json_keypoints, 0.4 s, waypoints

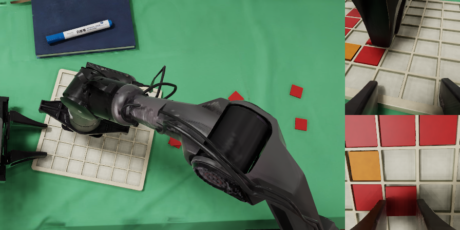R 255 62 22, 6 9 -99, -24 -97 -10, 24. L 228 147 16, 3 -94 -35, -100 -4 2, 50. Camera 2 -6 865, 31 -12 -94, -4 -99 11
{"right": {"points": [247.8, 50.4, 141.1, 260.0, 83.0, 24.1, 249.4, 40.3, 19.5]}, "left": {"points": [223.7, 259.4, 57.4, 192.9, 145.5, 16.4, 262.7, 148.4, 15.3]}}

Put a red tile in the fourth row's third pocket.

{"right": {"points": [251.2, 48.6, 141.1, 263.3, 76.3, 23.5, 254.3, 40.5, 20.0]}, "left": {"points": [224.6, 266.9, 42.6, 193.2, 158.1, -10.3, 263.5, 161.3, -11.8]}}
